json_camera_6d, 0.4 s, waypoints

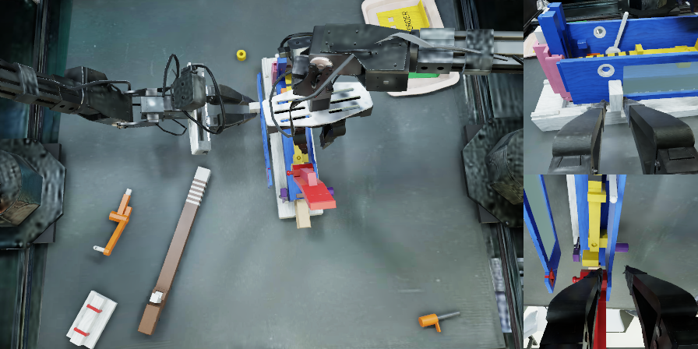R 82 -46 757, 4 43 90, 98 -17 4, 18. L -20 -113 839, 96 -4 28, 10 98 -18, 11. Camera 874, -1 -24 -97
{"right": {"position": [0.082, -0.046, 0.757], "rotation": [-0.175, -0.886, 0.429, 0.984, -0.175, 0.041], "gripper": 0.018}, "left": {"position": [-0.020, -0.113, 0.839], "rotation": [0.270, -0.196, -0.943, 0.097, 0.980, -0.175], "gripper": 0.011}}

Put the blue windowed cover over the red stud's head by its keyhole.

{"right": {"position": [0.080, -0.048, 0.755], "rotation": [-0.094, -0.899, 0.428, 0.995, -0.098, 0.012], "gripper": 0.018}, "left": {"position": [-0.004, -0.112, 0.838], "rotation": [0.265, -0.197, -0.944, 0.091, 0.980, -0.179], "gripper": 0.000}}
